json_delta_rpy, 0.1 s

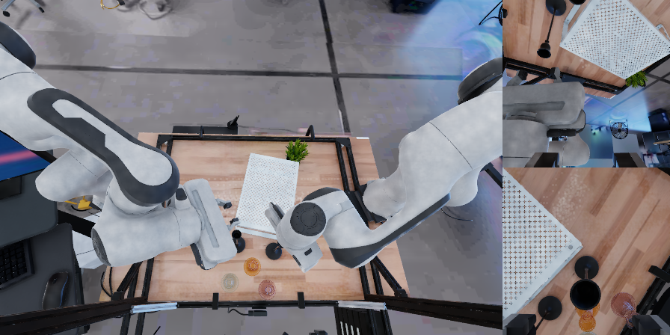R -205 -77 294, 1 0 -100, -85 -53 0, 62. L -167 87 463, 36 -76 -54, 91 43 0, 34. Camera -324 60 1050, 44 -4 -90, 0 -100 4

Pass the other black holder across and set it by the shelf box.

{"done": true}
